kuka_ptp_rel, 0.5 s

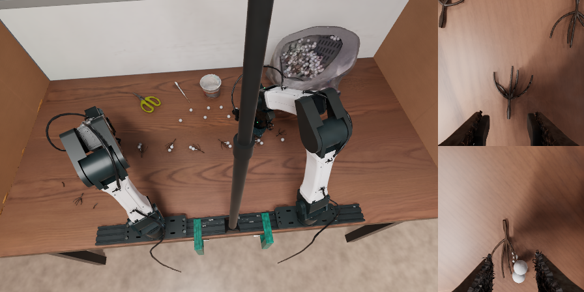R joints 19 107 69 -45 -4 -31, 330 -126 48, 7 8 -99, 77 -64 0, 27. L joints 26 100 55 -34 -15 -50, 274 440 44, 5 33 -94, 98 -20 -2, 27. Camera -199 43 879, 51 -3 -86, -8 -100 -2

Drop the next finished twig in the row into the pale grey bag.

R: PTP_REL {A1 0.12, A2 -0.02, A3 -0.12, A4 0.26, A5 0.02, A6 -0.02}
R: GRIP(27.0)
L: GRIP(26.6)
